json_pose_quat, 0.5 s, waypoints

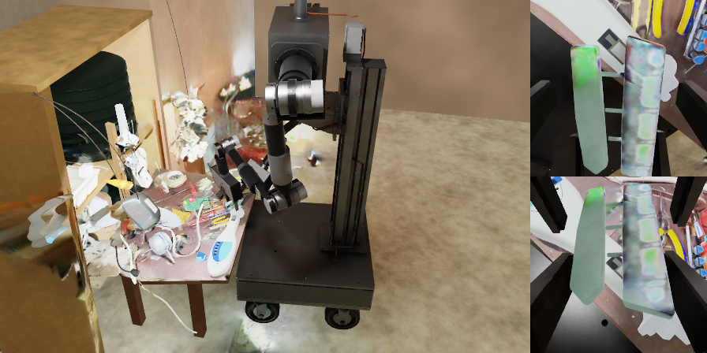R 281 -6 132, 54 46 -70, 65 -76 0, 41. L 311 21 132, -11 -17 -98, 65 -76 6, 62. Base. Camera 26 1542 1319, 8 -82 -56, -100 -10 0
{"right": {"position": [0.281, -0.006, 0.132], "rotation": [0.133, -0.866, -0.320, -0.361], "gripper": 0.041}, "left": {"position": [0.311, 0.021, 0.132], "rotation": [0.060, 0.934, 0.343, -0.083], "gripper": 0.062}, "base": [0.000, 0.000, 0.000]}

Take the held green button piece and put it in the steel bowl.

{"right": {"position": [0.268, -0.029, 0.138], "rotation": [0.127, -0.867, -0.306, -0.371], "gripper": 0.035}, "left": {"position": [0.312, 0.034, 0.163], "rotation": [0.056, 0.938, 0.332, -0.086]}}
